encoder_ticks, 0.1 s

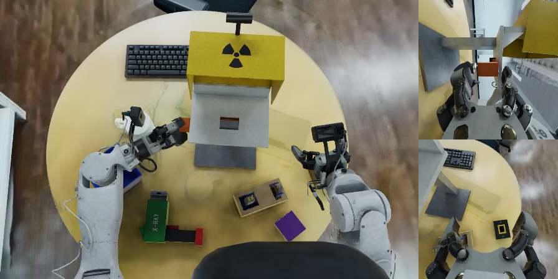R joints -88 -74 91 -127 -75 1 65, 460 -250 196, 82 10 -57, 14 -99 2, 120. L joints 66 -83 -94 -68 -8 -7 -67, 519 112 178, 50 -87 0, 0 0 100, 63. Camera 182 41 1030, 33 -1 -94, -2 -100 0
1042,1206,3087,600,1197,2059,2783,120,2796,1102,984,1278,1960,1965,1283,63

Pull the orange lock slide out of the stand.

1042,1206,3087,600,1197,2059,2783,120,2787,1096,989,1286,1965,1965,1290,23
